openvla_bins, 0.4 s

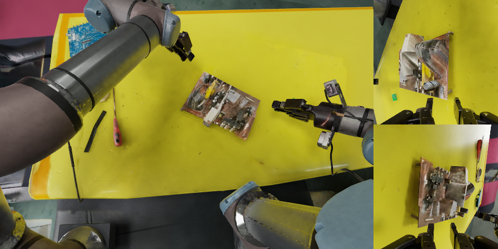R 292 -59 669, -72 -26 65, -58 -30 -76, 26. L 1 -231 711, 57 52 63, -61 -24 75, 33. Camera 748, 2 -27 -96

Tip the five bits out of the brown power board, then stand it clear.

126 128 134 126 123 130 77 130 129 134 127 130 129 95
